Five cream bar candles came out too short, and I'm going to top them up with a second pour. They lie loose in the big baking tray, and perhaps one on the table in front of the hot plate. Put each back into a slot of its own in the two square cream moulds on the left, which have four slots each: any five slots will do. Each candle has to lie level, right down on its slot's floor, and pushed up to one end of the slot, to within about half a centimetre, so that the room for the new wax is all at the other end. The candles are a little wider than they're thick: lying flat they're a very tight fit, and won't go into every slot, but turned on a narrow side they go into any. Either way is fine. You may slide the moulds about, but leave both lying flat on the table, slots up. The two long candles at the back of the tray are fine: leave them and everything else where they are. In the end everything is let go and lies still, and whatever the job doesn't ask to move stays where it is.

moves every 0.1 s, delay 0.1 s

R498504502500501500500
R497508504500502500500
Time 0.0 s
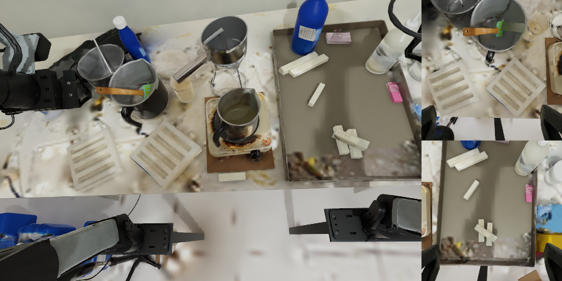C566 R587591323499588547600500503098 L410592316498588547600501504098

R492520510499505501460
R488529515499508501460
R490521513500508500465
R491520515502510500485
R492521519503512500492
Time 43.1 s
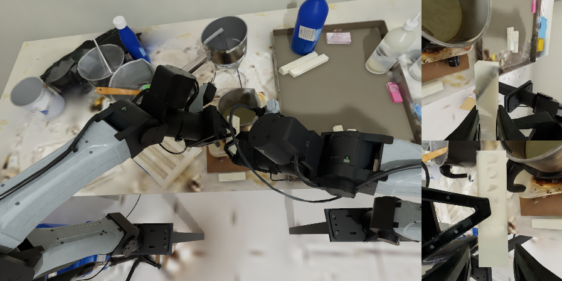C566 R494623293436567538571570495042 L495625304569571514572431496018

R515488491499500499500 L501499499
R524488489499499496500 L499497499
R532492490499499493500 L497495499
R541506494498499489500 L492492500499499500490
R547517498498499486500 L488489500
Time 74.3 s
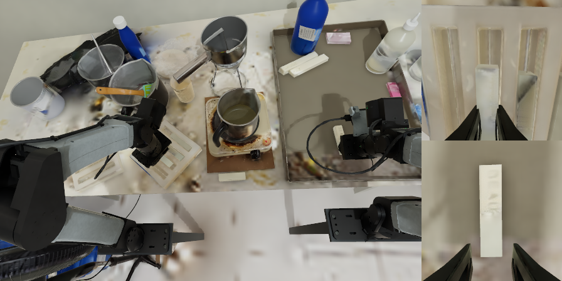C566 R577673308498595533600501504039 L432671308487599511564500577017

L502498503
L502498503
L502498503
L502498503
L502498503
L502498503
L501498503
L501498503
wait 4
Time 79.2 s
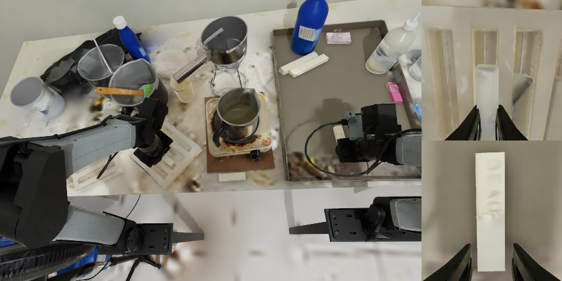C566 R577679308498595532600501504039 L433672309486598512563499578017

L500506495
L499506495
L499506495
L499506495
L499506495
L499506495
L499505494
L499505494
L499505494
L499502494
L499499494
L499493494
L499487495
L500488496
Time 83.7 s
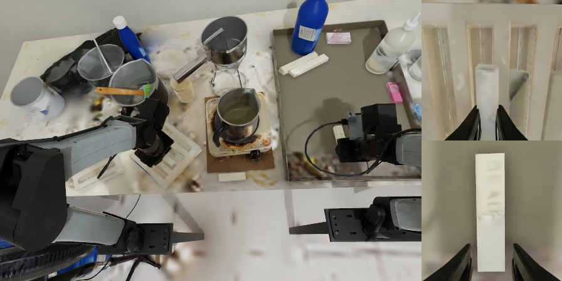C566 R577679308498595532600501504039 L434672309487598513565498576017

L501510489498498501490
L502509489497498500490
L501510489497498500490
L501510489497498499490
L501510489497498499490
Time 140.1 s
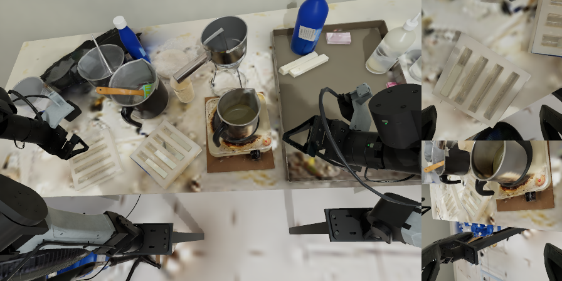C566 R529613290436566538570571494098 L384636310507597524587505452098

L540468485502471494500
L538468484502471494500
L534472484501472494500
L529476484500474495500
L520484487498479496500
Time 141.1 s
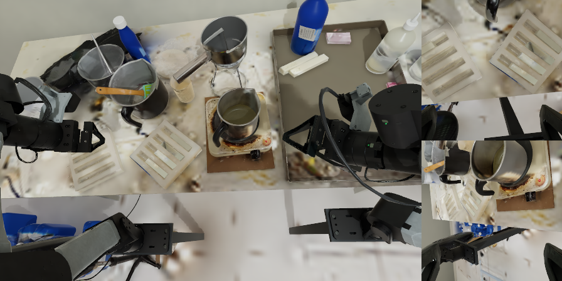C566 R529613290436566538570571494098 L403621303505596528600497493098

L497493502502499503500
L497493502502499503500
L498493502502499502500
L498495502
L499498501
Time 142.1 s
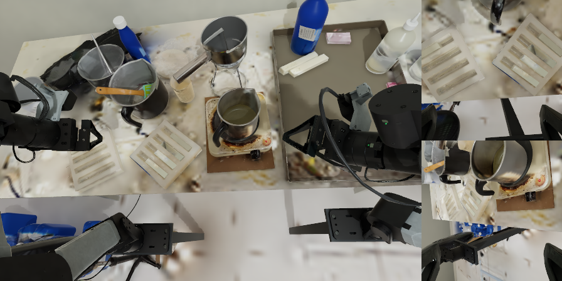C566 R529613290436566538570571494098 L402619303502596529600499495098

hold
hold
hold
hold
hold
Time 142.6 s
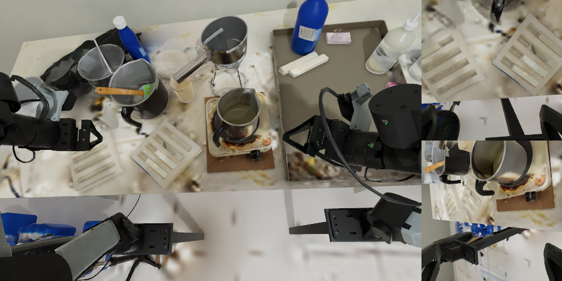C566 R529613290436566538570571494098 L402619303502596529600499495098

hold
hold
hold
hold
hold
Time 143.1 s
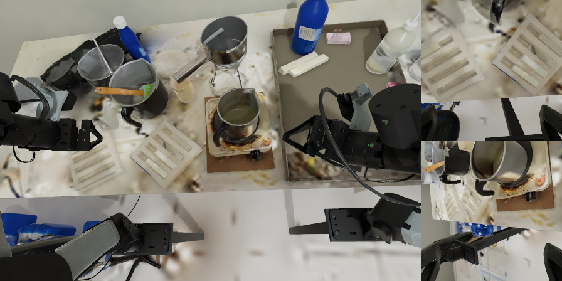C566 R529613290436566538570571494098 L402619303502596529600499495098

done
